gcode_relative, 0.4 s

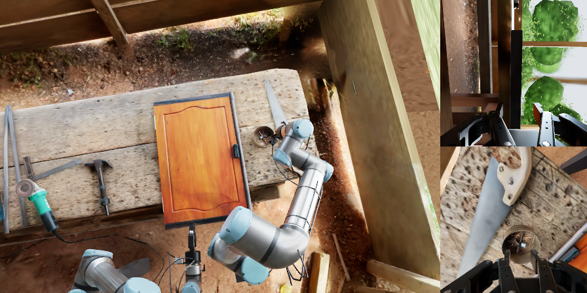R 562 -585 140, 22 14 -96, -55 84 0, 40. L 212 -114 14, 99 -13 0, 0 0 100, 57. Camera 227 -255 1457, 24 -4 -97, -18 -98 0

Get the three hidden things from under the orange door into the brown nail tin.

T1 G91 G1 X0.0 Y0.0 Z0.0 A0.0 B0.0 C0.0 S40.0
T2 G91 G1 X-14.5 Y2.0 Z0.6 A0.0 B0.0 C0.0 S55.9
